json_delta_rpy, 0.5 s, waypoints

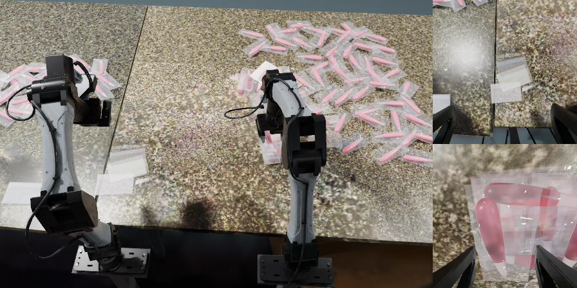R 404 -199 82, -4 -3 -100, 16 -99 2, 60. L 278 312 305, 46 1 -89, 2 -100 0, 98. Camera -357 -56 1102, 58 3 -81, 5 -100 0

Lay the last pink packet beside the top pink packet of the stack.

{"right": {"position": {"x": 5.1, "y": -5.6, "z": 87.1}, "rotation": {"roll": 1.0, "pitch": -4.0, "yaw": 0.0}, "grip": 0.92}, "left": {"rotation": {"roll": 0.0, "pitch": -0.1, "yaw": 0.0}}}
